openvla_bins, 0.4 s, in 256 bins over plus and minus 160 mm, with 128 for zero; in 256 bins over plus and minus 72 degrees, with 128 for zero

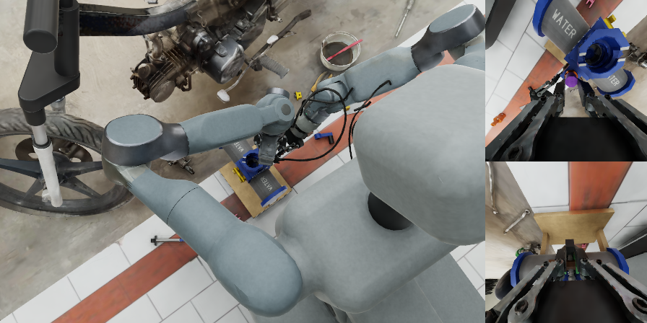R 105 -23 1305, -52 58 63, 58 78 -23, 16. L 81 -34 1199, 3 26 97, -98 -17 8, 22. Camera 1376, 0 -25 -97

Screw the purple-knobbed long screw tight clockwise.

127 129 127 128 128 128 29 130 128 128 129 133 147 88
